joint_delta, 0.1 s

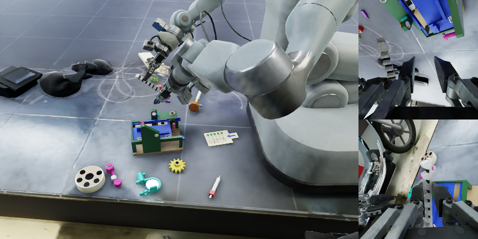R joints -46 37 -18 96 88 -20 -8, 484 -85 265, 49 72 -49, 35 -68 -65, 14. L joints -1 -42 73 -113 79 -13 39, 434 26 247, 45 -41 -79, 45 87 -19, 28. Camera 368 863 873, -1 -76 -65, -100 2 0

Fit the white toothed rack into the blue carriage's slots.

R502528496478494519483486 L500500500500500500500501
